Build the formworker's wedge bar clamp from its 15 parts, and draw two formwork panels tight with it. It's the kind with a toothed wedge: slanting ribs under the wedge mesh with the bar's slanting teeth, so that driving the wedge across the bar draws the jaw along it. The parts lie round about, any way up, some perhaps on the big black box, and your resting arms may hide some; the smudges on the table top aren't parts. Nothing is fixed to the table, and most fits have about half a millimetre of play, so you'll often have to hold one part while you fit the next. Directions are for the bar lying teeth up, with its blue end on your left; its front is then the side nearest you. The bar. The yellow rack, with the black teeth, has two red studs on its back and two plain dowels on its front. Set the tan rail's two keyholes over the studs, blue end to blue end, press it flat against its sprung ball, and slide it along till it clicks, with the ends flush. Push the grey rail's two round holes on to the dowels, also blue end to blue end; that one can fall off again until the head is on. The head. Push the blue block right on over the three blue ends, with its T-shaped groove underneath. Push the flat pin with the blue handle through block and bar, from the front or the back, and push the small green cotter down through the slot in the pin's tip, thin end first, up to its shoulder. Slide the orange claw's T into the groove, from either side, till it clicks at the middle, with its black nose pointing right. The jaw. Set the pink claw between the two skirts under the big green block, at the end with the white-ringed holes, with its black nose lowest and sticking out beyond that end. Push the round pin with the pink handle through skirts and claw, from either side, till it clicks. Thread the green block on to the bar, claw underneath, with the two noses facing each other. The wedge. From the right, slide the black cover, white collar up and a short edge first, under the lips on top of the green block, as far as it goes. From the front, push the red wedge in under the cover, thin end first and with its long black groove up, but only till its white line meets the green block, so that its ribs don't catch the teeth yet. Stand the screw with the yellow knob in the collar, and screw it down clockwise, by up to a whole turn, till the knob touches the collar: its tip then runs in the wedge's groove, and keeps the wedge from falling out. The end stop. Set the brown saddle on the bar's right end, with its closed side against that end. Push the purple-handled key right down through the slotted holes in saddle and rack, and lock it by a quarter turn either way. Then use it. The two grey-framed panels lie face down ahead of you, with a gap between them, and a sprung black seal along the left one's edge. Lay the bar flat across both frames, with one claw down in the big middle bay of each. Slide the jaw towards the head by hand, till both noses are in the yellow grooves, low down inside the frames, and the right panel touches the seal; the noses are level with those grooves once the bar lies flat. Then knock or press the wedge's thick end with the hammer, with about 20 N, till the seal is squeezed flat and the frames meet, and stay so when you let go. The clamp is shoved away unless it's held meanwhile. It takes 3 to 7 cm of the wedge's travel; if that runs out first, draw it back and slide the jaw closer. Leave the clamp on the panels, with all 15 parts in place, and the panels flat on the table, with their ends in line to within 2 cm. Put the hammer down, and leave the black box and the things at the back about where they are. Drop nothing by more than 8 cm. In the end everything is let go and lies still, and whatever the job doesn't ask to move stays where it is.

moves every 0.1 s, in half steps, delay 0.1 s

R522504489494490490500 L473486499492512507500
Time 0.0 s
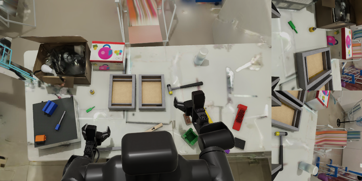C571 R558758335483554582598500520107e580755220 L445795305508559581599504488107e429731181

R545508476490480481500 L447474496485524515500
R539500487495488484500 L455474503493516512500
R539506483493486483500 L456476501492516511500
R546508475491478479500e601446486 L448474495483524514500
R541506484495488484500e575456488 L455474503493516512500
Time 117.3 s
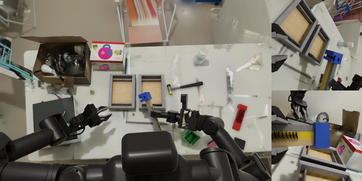C571 R518784316408529526536588530050e612741237 L460784318570558542553498415035e376695250

L455494496495488504500
L438496489492484507500
L425498487488480509500
L454494498494488506500
L454494498495488504500
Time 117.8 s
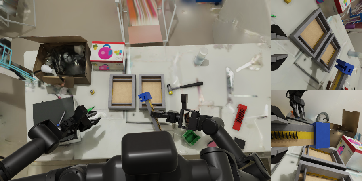C571 R518784316408529526536588530050e612741237 L445785313560567544564493423031e376696230

L436498488492484507500
L424498484490480510500
L452498492494486506500
L454496493496486507500
L438500484491482509500
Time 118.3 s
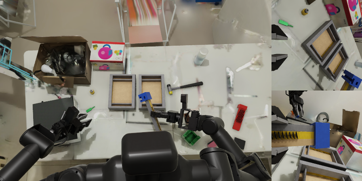C571 R518784316408529526536588530050e612741237 L432785309550574545572492432031e378696218

L426500480491480509500
L453498490495488504500
L451498489494486506500
L433500484493482510500
L424500481493480510500
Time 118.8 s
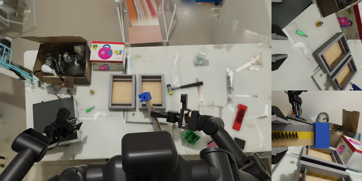C571 R518784316408529526536588530050e612741237 L418786305539580544581492442031e381695210

L451498489495486504500
L449500488496486507500e513504475
L434500483493482510500
L430498482495480509500
L450496491499486506500
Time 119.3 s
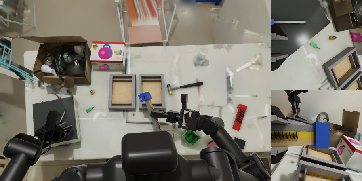C571 R518784316408529526536588530050e612741237 L404786300528586544588495454031e383695204

L456500490497486505500
L456500490495486504500
L457500490497488505500
L465500493497490505500
L472500494498492504500
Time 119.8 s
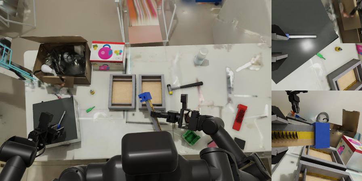C571 R518784316408529526536588530050e612741237 L395786297520588543593497462031e385695201

L475498496498494504500
L478498495498494504500
L479498497499494502500
L479500497499492502500
L480500496499492502500
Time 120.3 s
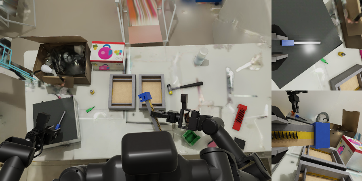C571 R518784316408529526536588530050e612741237 L391786296517589542594498465031e385694200

L483498498
L487498500
L490498501
L491498500
L493498501
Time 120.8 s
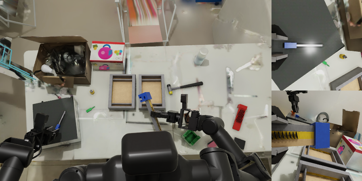C571 R518784316408529526536588530050e612741237 L389787295516590542595499468031e385694200

L495498502
L495498502
L495500502
L497500501
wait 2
L500516509
L504532518502500501500
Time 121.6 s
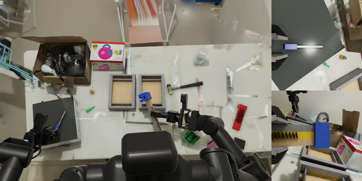C571 R518784316408529526536588530050e612741237 L388787295515590542595499468031e385694200

L506534519
L504530514
L501518507500500500469
L501506503500500500469
L498500504500500500481
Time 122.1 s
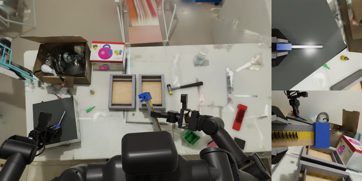C571 R518784316408529526536588530050e612741237 L389793298515589542595499468017e383697205

L498500504500500500487
L497500501500498500487
L497500501500498500487
L498454499
L498410499
